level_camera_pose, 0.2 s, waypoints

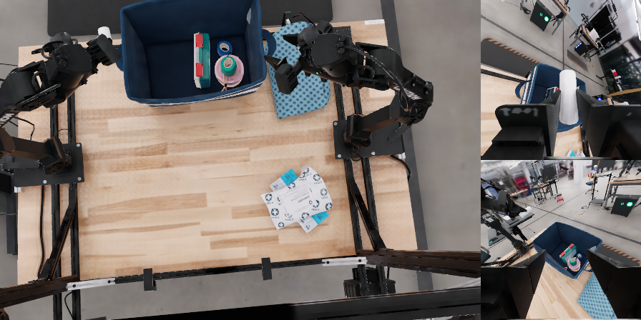R 86 988 428, -74 46 48, 61 18 77, 66. L -313 1028 457, 37 51 78, 76 -64 6, 19. Camera 1479, 0 98 18, 100 0 0
R522747357426546548561518577066 L422757364537551578576436506019

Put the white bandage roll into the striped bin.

L439777375526567569567436537000
